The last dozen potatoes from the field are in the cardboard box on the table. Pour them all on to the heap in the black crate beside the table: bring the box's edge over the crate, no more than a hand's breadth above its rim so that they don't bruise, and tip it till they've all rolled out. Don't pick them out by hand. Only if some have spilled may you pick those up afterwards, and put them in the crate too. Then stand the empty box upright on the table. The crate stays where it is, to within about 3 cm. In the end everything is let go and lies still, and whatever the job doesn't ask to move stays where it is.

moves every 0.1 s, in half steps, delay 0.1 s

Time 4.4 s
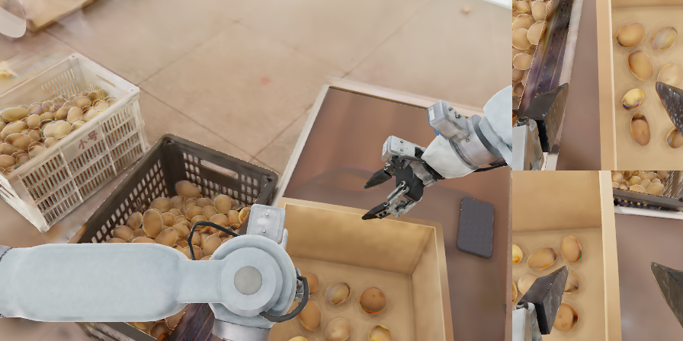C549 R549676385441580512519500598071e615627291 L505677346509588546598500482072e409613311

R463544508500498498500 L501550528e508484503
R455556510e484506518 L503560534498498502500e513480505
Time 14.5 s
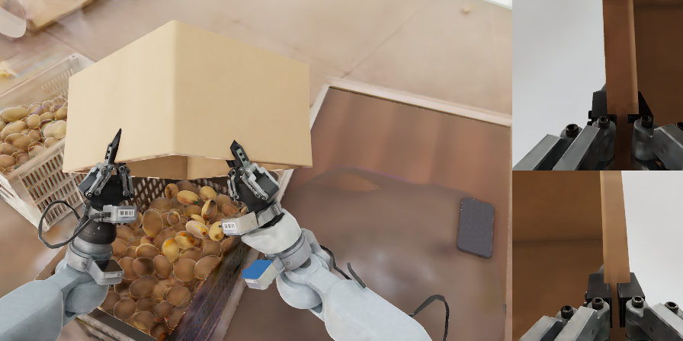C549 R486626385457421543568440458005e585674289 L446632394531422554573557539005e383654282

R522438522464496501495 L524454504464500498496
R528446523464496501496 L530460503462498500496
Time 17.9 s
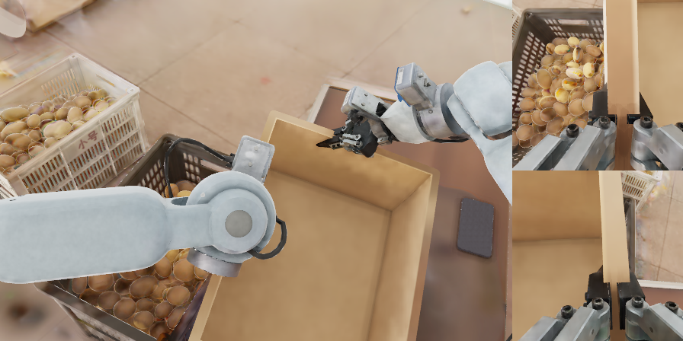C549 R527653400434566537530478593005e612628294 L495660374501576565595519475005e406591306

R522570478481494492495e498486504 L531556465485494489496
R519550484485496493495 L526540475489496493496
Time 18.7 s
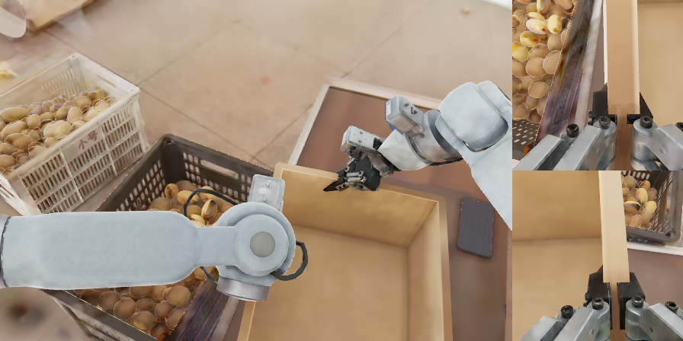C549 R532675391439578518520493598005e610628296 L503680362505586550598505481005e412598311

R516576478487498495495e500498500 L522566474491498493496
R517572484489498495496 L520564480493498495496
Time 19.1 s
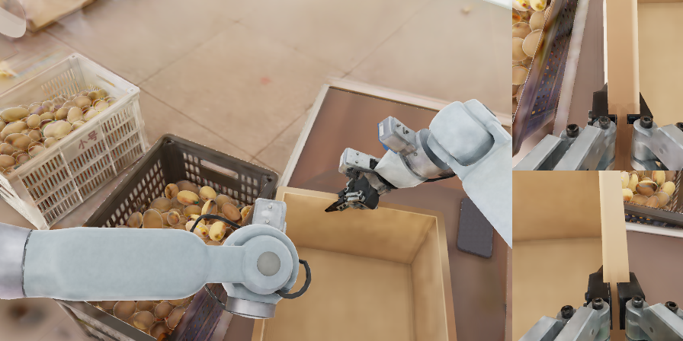C549 R534688389442580512517497598005e610629296 L506692358506589546599501484005e413605312

R508538495 L506530495e498532502
R506518499498502500515 L504514498500500498516
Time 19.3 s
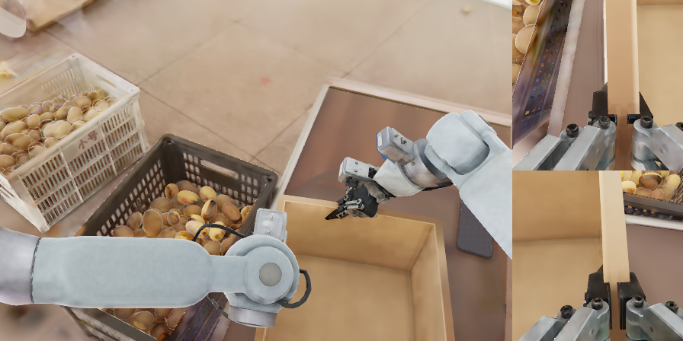C549 R534693388442581512517498598006e609630296 L506696358507589546599501484005e414608313

R504508500498502500515 L502508498500500498516
R506504497496502500512 L502504500500500498513
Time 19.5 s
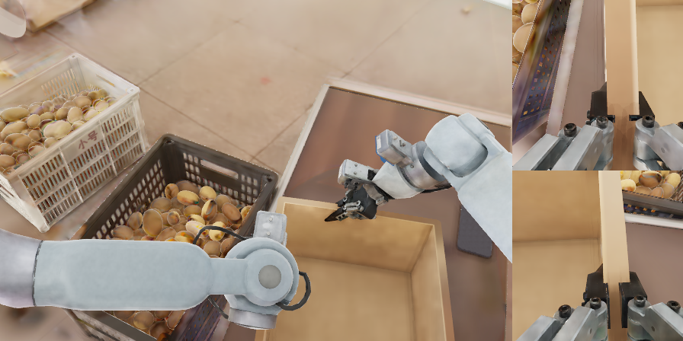C549 R534694388442581512518498598012e609631296 L506697358507589545599501484011e414610313

R506504497
R508504497
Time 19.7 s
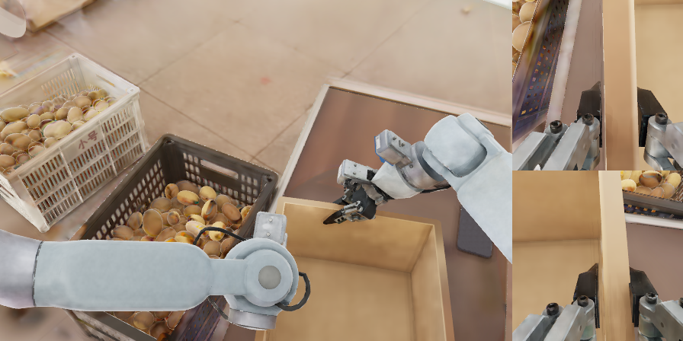C549 R534694388442581512518498598019e609631296 L507698357507589545599500484019e414610313

R508502497
R506502497
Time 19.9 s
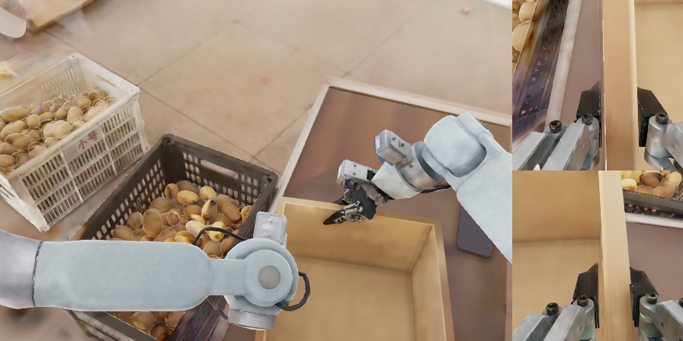C549 R534694388442581511518499598019e609631296 L507698358507589545599500484020e414610313

R520454496500502500540 L497452490500500500540
R532408495500500500540 L496404480500500500540
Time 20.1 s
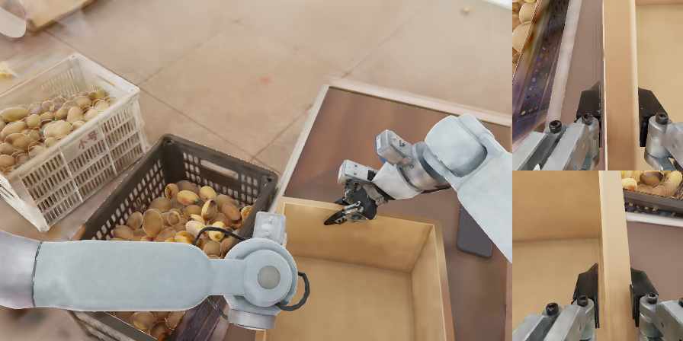C549 R535694388442581511518500598025e610630296 L506697357507589545599500484025e413609313

R534376501502500502540 L502372482504502500540
R530376499502500500522 L500376480504502500522
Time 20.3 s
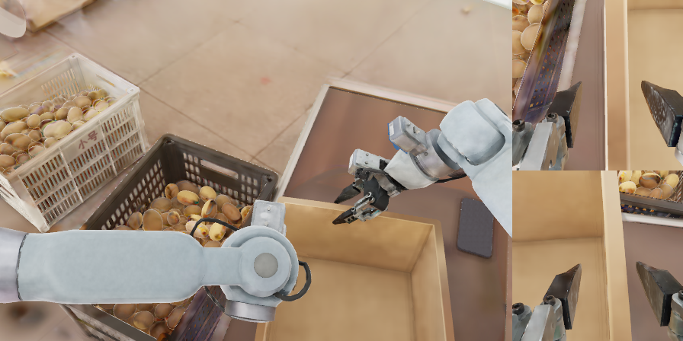C549 R538683387442581510518501598054e611626295 L506686355507589545599500484055e412604312

R522426502502500500511 L501426488502502500510
R507474505e504480498 L502474498
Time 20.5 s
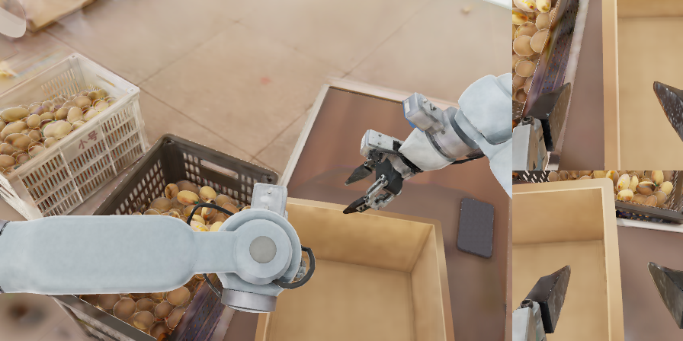C549 R541673386442581511518500598069e612622295 L506675353507589545599500484070e411599311

Re504490498
hold
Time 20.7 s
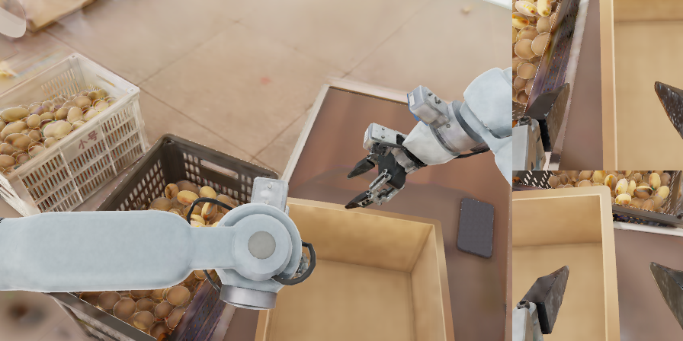C549 R541671387441580511518500598070e612620294 L506673353508589546599500484071e411598310

hold
hold
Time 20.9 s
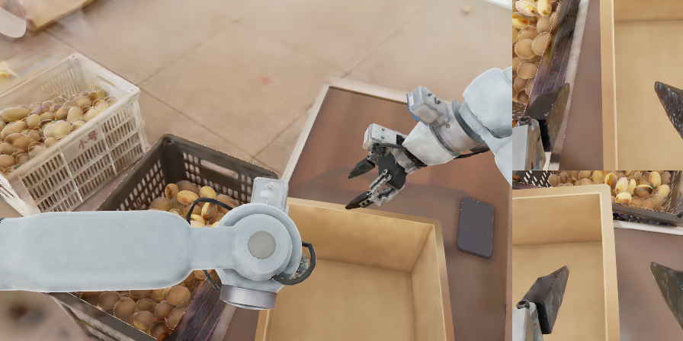C549 R541671387442581511518500598070e612620294 L506674353508589546599500484071e411598310

hold
hold
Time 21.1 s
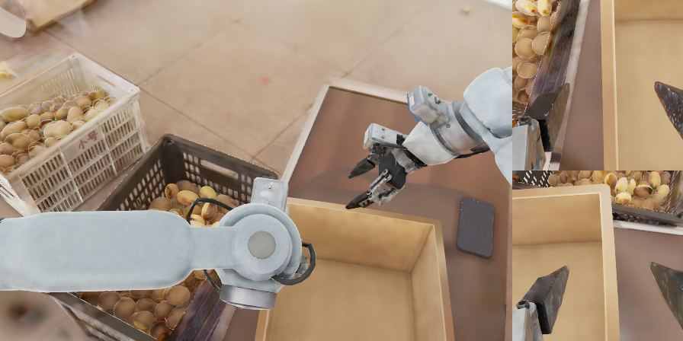C549 R541671387442581511518500598070e612620294 L506674353507589546599500484071e411598310

hold
hold
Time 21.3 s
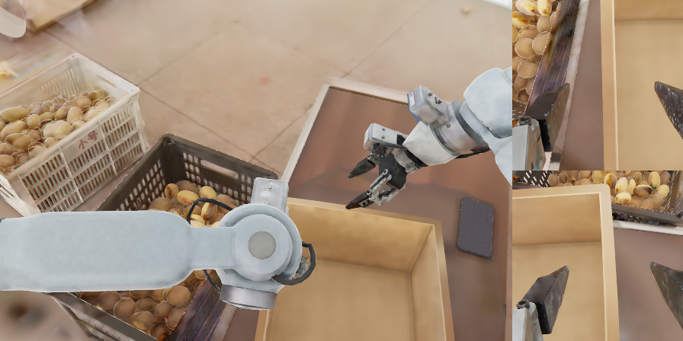C549 R542671387442581511518500598070e613620294 L506674353507589545599500484071e411598310

hold
hold
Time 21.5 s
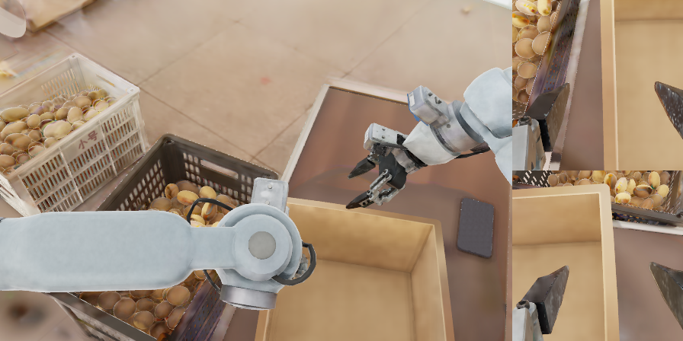C549 R542671387442581511518500598070e613620294 L506674353507589545599500484071e411598310

hold
hold
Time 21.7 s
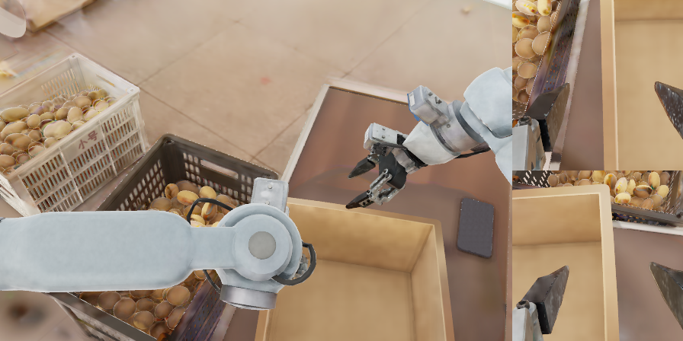C549 R541671387442580511518500598070e613620294 L506674353507589545599500484071e411598310

hold
hold
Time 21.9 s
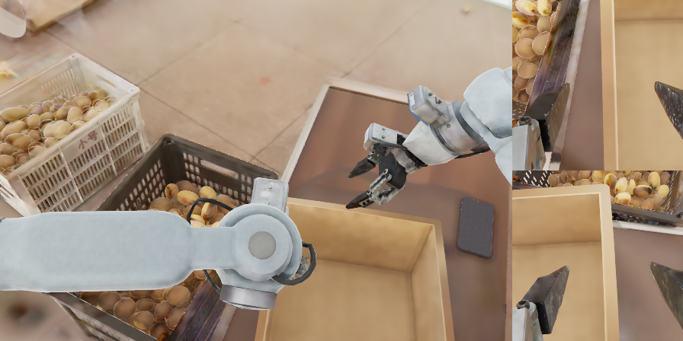C549 R542671387442581511518500598070e613620294 L506674353507589545599500484071e411598310

done
